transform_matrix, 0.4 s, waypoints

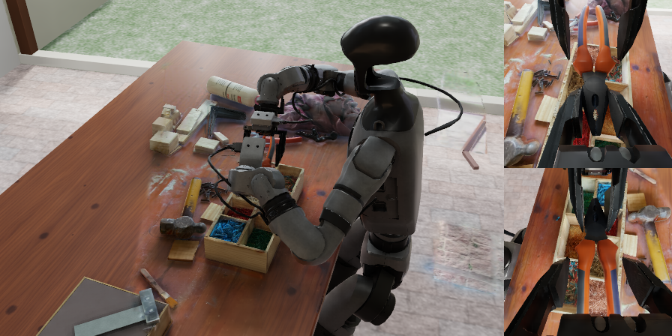R 257 24 133, -11 63 -77, 99 17 0, 66. L 248 82 122, 13 -80 -58, -98 -17 2, 31. Camera -68 951 837, 28 -75 -59, -94 -35 0
right matrix: -0.127 0.986 -0.112 0.257 0.756 0.170 0.632 0.024 0.642 -0.004 -0.766 0.133; gripper: 0.066
left matrix: 0.113 -0.985 0.131 0.248 -0.572 -0.173 -0.802 0.082 0.812 0.016 -0.583 0.122; gripper: 0.031

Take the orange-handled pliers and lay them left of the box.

right matrix: -0.121 0.986 -0.116 0.263 0.755 0.167 0.634 -0.011 0.645 -0.011 -0.764 0.157; gripper: 0.062
left matrix: 0.107 -0.986 0.131 0.235 -0.572 -0.169 -0.803 0.146 0.813 0.011 -0.582 0.123; gripper: 0.000
